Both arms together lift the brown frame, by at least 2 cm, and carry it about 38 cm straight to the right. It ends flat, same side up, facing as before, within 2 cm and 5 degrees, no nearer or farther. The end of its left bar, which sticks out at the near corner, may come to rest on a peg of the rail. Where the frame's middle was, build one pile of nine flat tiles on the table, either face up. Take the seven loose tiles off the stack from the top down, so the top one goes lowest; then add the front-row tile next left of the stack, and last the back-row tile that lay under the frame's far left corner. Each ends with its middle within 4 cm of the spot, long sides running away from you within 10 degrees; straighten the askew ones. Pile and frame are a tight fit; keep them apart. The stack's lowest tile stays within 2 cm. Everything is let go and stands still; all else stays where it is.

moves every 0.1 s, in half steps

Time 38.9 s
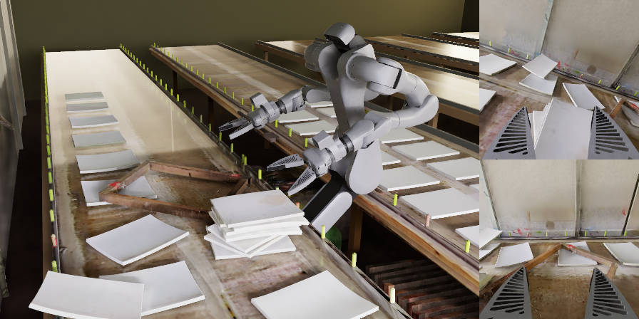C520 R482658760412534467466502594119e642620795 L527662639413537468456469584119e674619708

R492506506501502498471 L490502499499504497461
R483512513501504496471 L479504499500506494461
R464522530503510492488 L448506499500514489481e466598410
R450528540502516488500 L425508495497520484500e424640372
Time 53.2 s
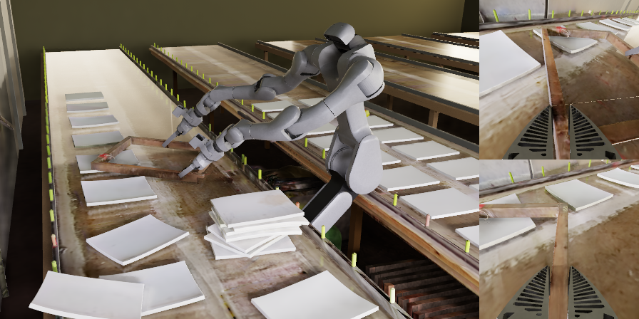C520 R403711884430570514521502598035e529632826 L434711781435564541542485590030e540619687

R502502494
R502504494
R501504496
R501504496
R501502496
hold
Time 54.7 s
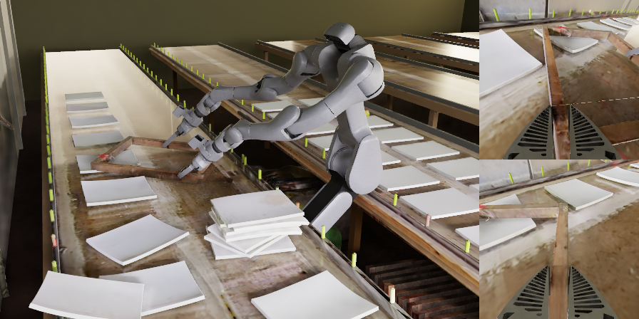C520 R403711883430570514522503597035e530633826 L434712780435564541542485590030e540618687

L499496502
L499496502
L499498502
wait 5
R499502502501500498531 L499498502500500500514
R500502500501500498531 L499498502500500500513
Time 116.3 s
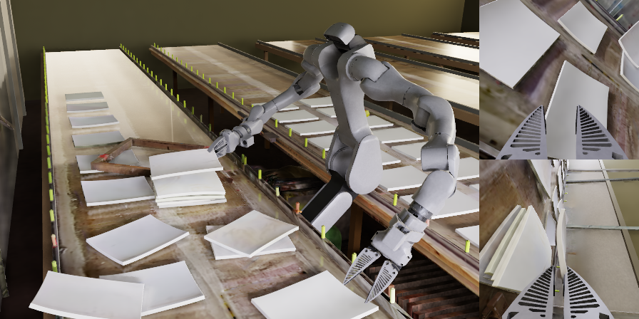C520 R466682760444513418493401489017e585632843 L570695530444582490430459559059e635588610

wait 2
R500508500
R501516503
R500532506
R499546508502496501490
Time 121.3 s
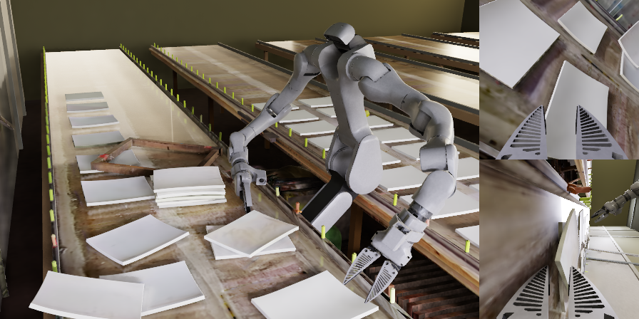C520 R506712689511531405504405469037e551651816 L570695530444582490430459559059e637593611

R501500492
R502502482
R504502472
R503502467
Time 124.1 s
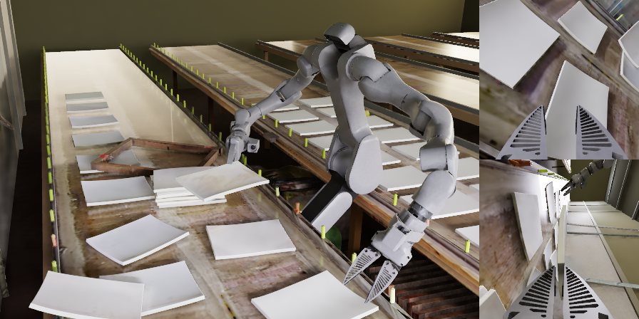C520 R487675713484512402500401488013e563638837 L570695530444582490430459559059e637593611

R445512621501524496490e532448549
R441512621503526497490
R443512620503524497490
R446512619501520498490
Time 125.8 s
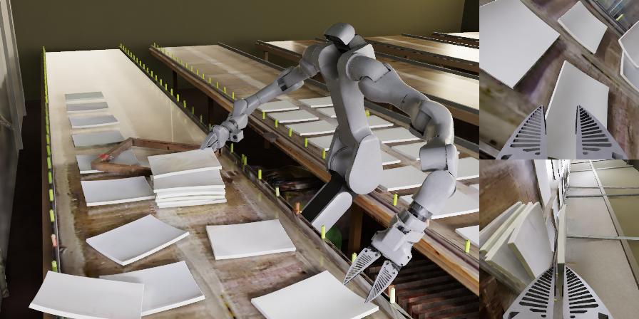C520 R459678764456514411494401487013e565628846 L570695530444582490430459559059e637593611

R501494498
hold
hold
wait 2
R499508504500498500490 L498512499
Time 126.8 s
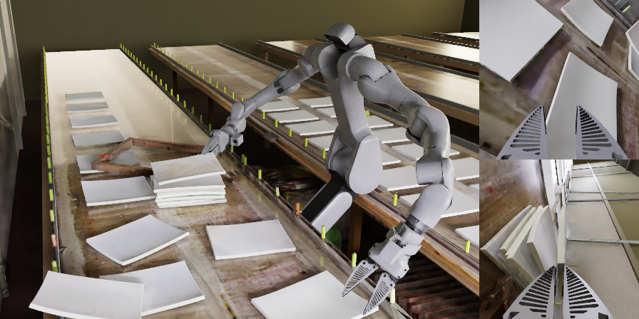C520 R460685767459515410494401487013e561630843 L570704532445583491430460559059e635597611

R483520511 L487550502
R492520504 L489536502
R496518499 L492528504
R497510497503500499520 L497516501
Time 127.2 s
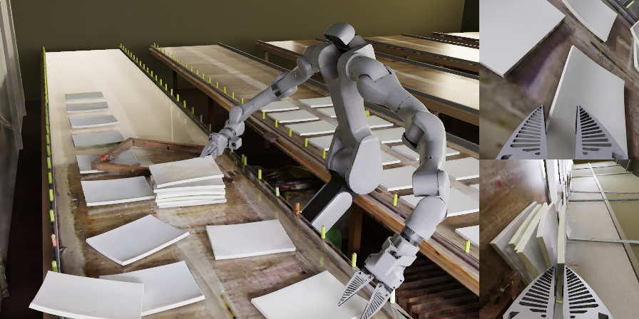C520 R458689769459514410495401487014e558633841 L568713533444582490430459559059e633602611

R497504497508500496520 L500506500
R499504496518500491516e516482516
R506512496525498488500e519470526
R517518495524498487500
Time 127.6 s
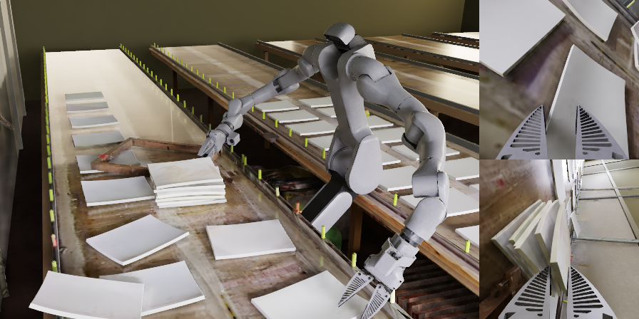C520 R457689768460527413489404475031e559629844 L568713533444582490430459559059e633602611

R513516498523498489500
R508512513515500493500
R506508525508500496500
R508486532
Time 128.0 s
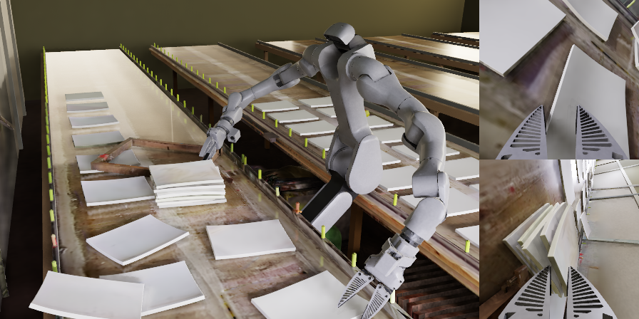C520 R458689771461537415486407466031e561624847 L568714533444582490430459559059e633602611

R510462533
R527468501501498498515e526492509
R536478475503496497515e532500505
R547478438501494496508
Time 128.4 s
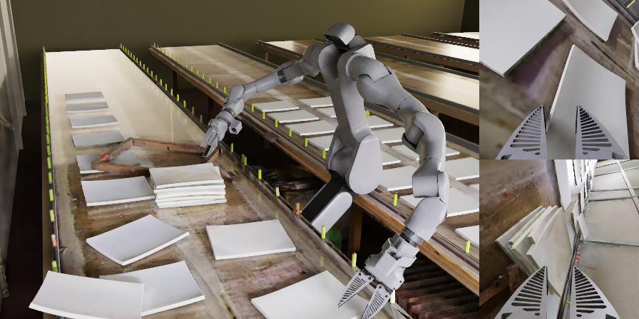C520 R461680769463537415487407465045e565621849 L568714533444582490430459559059e633602611

R556480414501494496500
R559484398501494498500
R562488390501496498500
R559492387500496500500
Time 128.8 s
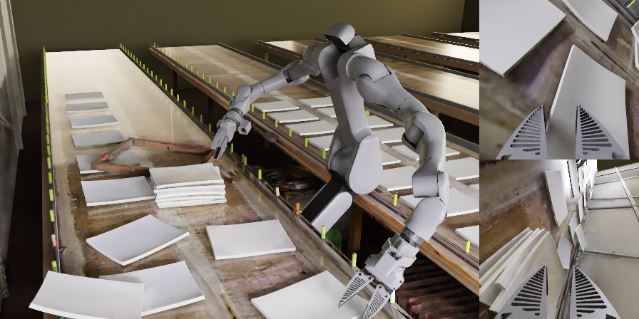C520 R472676750468539414487408463045e571621850 L568714533444582490430459559059e633602611

R557498384500496500500
R556502384500496500500
R552494383500496500500
R550494382501496503500 Le503510503
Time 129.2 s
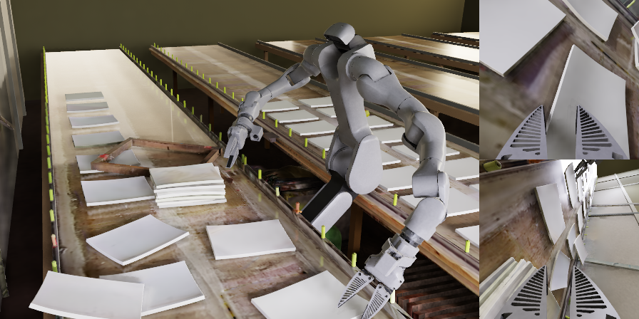C520 R487677722473540412487408462045e573625848 L568713532444582490430460559059e633602611

R548492381501496503500 Le503510503
R544488382501496504500 L495500507
R540484380501496504500
R536480379501496504500
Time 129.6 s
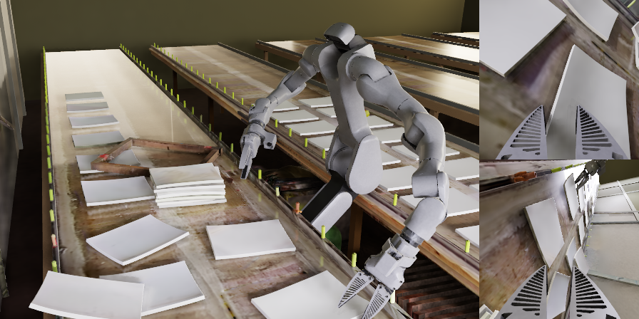C520 R502679698478542412488409459045e569633842 L568714533444582490430459559059e634603611

R530476377498498506500
R531472375496498505500
R534472374494498504500
R536474373495498502500
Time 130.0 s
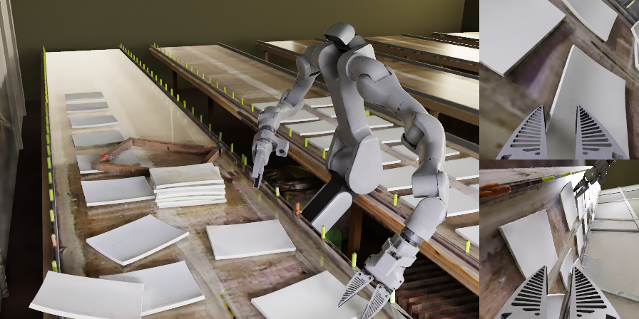C520 R513678674480542412491409458045e568649826 L568713533444582490430459559059e634603611

R538480373497498501500
R541482372497496501500
R543482371
R545484372497498501500
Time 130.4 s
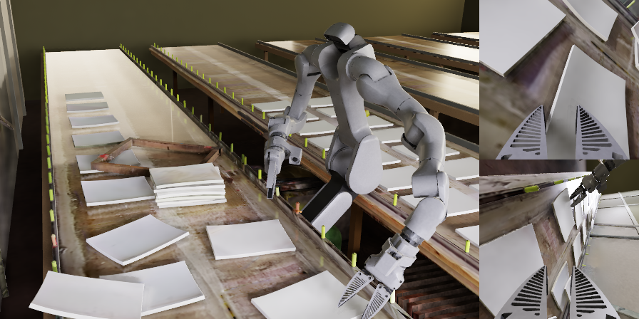C520 R524678650483543411494410458045e570659803 L568713533444582490430459559059e634603611

R549484373498496499500
R549486373498496499500
R551486372498496499500
R553494372500496500500
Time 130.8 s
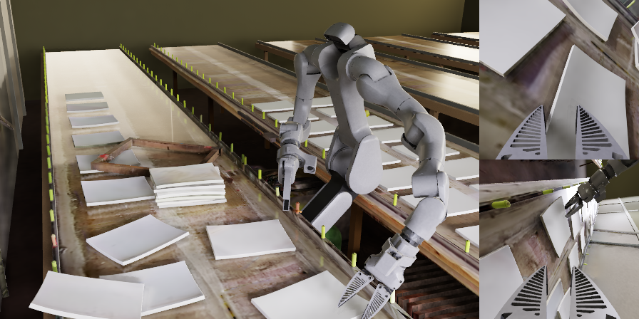C520 R536678625487543411495410457045e572661781 L568713533444582490430459559059e634603611

R553502374500496500500e500486392
R551526380498496499500e500482404
R542542386498496499500
R541568400
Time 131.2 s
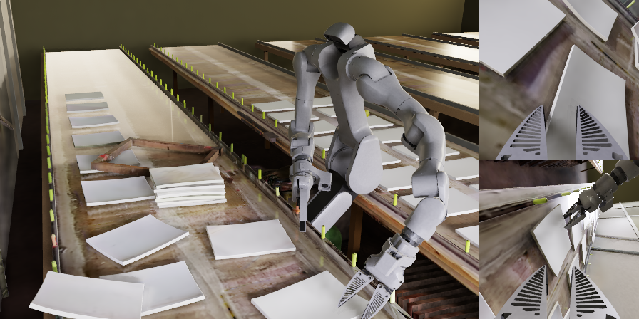C520 R545685605491544410495410457045e573658764 L568713533444582490430459559059e634603611

R539580408499496502500
R533580425
R526568437
R520554454
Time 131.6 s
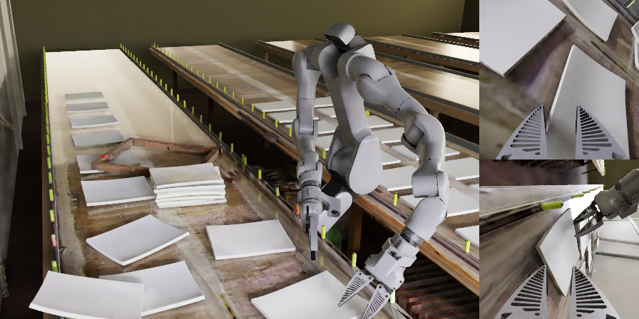C520 R553704589492544410496410457045e575652750 L568713533444582490430459559059e634603611

R513544469e491474459
R507530479e487482472
R493520485
R495506490
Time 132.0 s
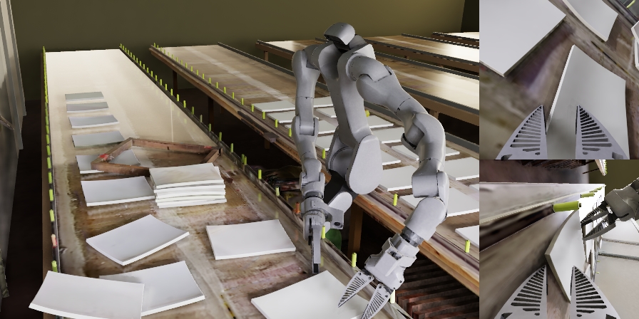C520 R554711586492544410496410456045e574648744 L568713533444582490430459559059e634603611

R500496494
R500492494
R500492494
R500492494
R502492494
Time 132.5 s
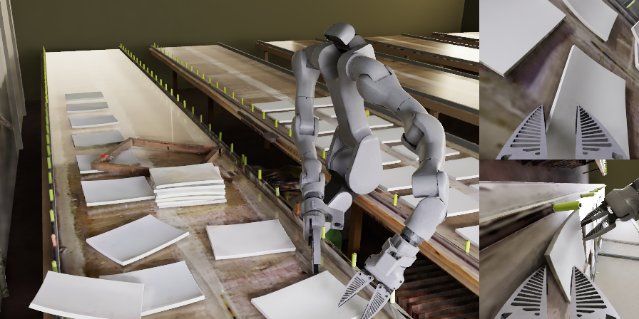C520 R554711586492544410497410457045e574648744 L568713533444582490430459559059e634603611

R501496496
hold
hold
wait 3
R501500498 L497500509
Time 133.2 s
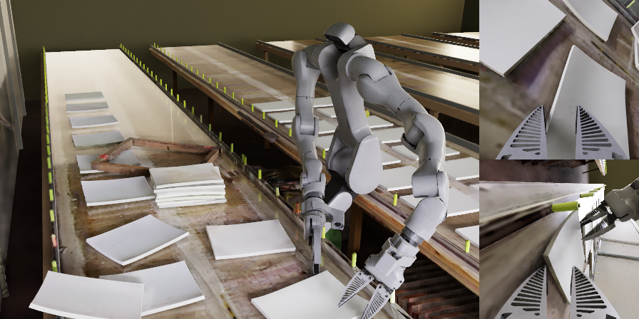C520 R555711585492543410497410457045e574648743 L568713533444582490430459559059e634603611

R500500494 L493500519
R501502490 L496508528
R503502491 L498508529
R502500494e489496494 L501508522
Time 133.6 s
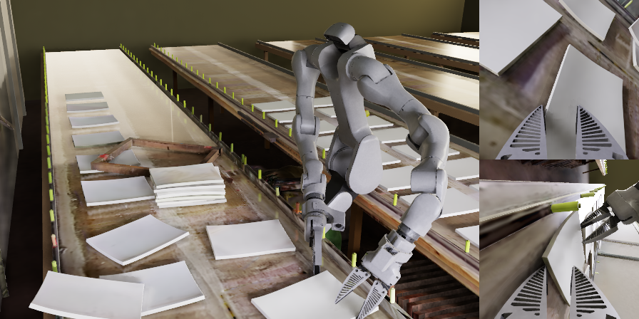C520 R555711584492543410497410457045e575646741 L566712535444582488430461560060e639605614

Re488500498 L500508519
R498496499 L499502515
R498496499 L499496515
R500496500 L499492515
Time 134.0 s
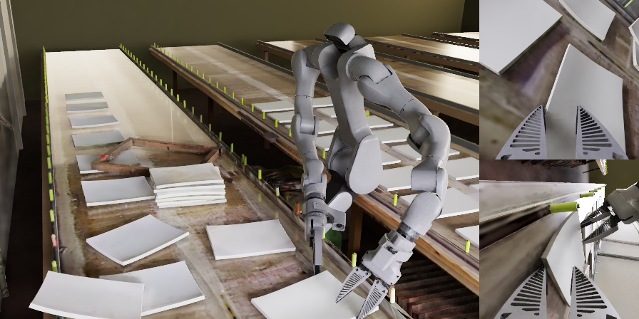C520 R555711584492543410497410457046e573646741 L567712535444582488430461560061e640605614

R500494500 L497490516
R501482498 L495498513
R501470498 L496508511
R503464497e480510514 L496512511
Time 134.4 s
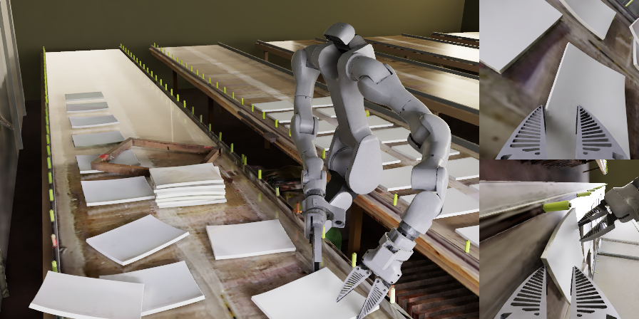C520 R555707584491544411497410456046e572647742 L567712536445583488429461559061e641605614

R505462498e479510512 L492510510
R499476497 L492506512
R500492500 L493504513
L495502513
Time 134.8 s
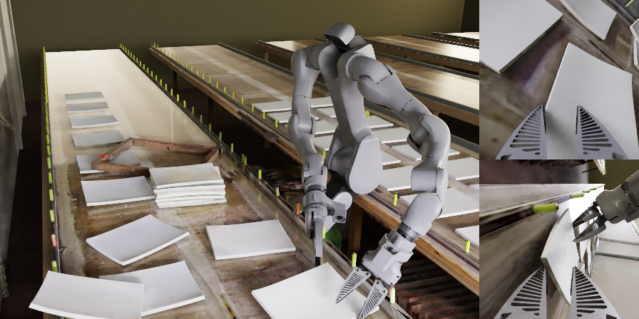C520 R555703583491543410497410457046e570648744 L567712536444582488430461559061e640605614

L495502513
L493502513
L493502513
L495502513
L495502513
L495502513
R504500499 L496502511
R504498499 L494502511e497492497
R504500499 L494502511
R504500499 L496502511
R506500500 L496502511
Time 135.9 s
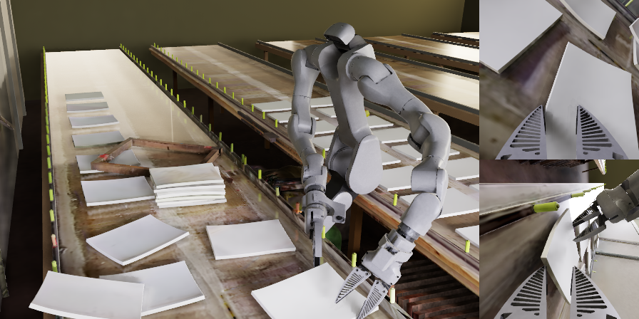C520 R554704583491543410497410457046e570648744 L567713536444582489430461559061e640605614

R506498500 L496502511
R506498500 L496502511
R501498509 L492502523
R497500520 L489502532503502503500
R489504545 L480504559504506506500
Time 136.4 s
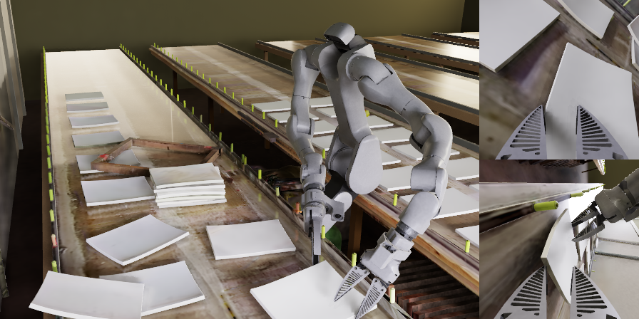C520 R553702586491543410497410457046e569650748 L566712538444582488431461560061e643606616

R483506566 L474504580504508508500
R474508580 L471506596504508508500
R468508586e465534587 L470508604506508508500
R469508589e467528588 L469506606506508508500
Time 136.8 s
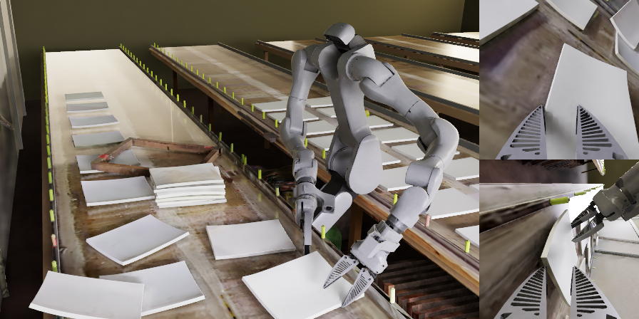C520 R548702600491543410497410457046e563657763 L560712553440579491436458564061e653612624

R471508589 L469504606506508508500
R471508589 L469504606506508508500e541514540
R473510588 L468502603505510510500e538508537
R475510589 L468502603503510510500
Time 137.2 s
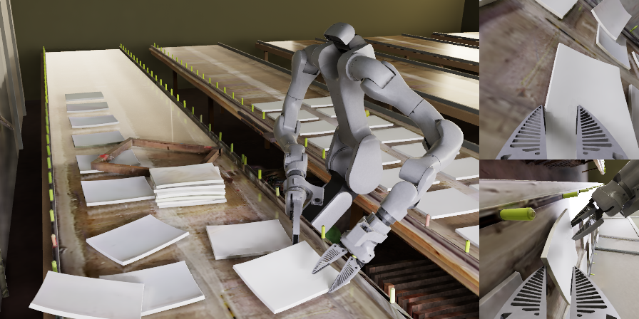C520 R542702615491543410497410458046e559660778 L555712568436576494441456567061e660615631

R475508589 L468500603504508508500
R475508591 L466500603506508508500
R477506589 L466500603505510510500
R477504589 L467496601505508510500
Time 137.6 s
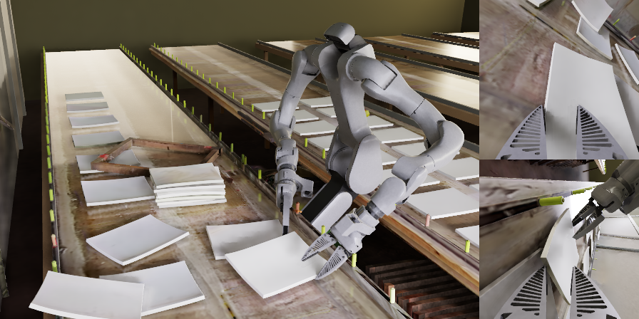C520 R534703634491543410497410457046e555659796 L549712588431573498448453571061e666620639

R478504588 L468496599504508508500
R476504587e501480577 L466488598506508508500
R478504588e503476575 L466478598505510510500
R486506588 L468474597505508510500
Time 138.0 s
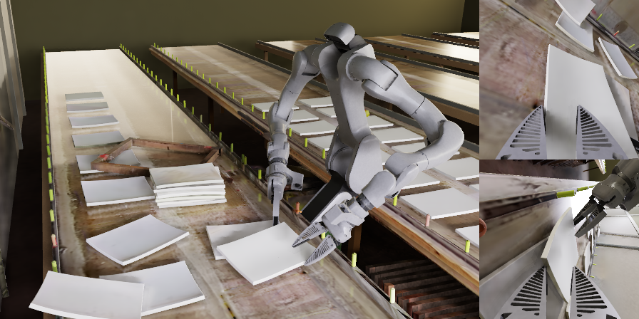C520 R528703649490543410497410457046e554655809 L543710603428570502453450573061e669622645

R484506588 L468474597504508508500
R480504588 L468480599506508508500
R480504588 L465484600505510510500
R480502588 L468490599505510510500
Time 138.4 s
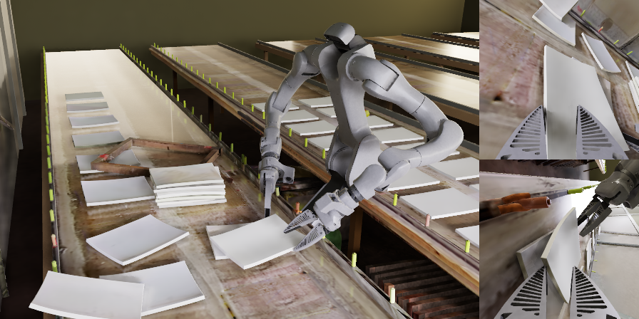C520 R521703668490543410497410457046e552646825 L537707622425566506461448576061e671624652

R482502587 L468492597505510510500
R483502585 L468494597506508508500
R484502583 L469492595506508508500
R490504566e504464537 L476496574504508508500
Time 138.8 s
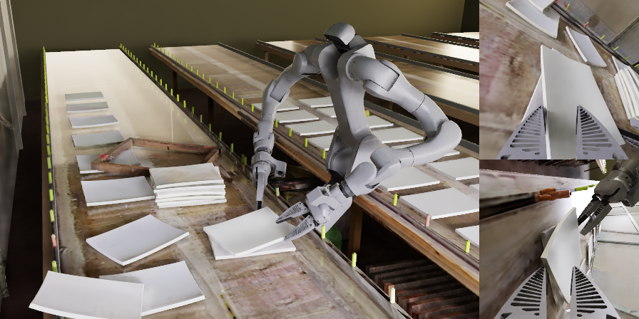C520 R515704683490543410497410457046e550637835 L532707637423563510466446577061e672626656

R498508548e507478524 L483498555504506506500
R512522527 L491502531503502503500
R509522512 L495506513
R507510511 L501504503
